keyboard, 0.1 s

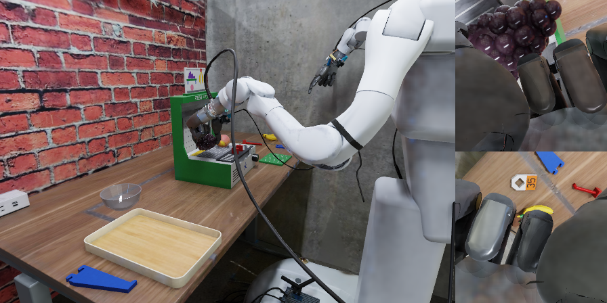R 454 93 1455, -49 82 -29, -16 -42 -89, 94, tips -33 -104 249, -34 -216 249, -3 -137 150, 18 -140 143, 34 -152 127. L -80 261 1004, 6 96 26, -99 2 16, 67, tips -53 128 240, -55 208 239, -19 146 142, 0 150 132, 19 159 122. Camera 418, 0 28 96, 100 0 0

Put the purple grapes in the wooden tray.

L> a3 f2 s6 x43
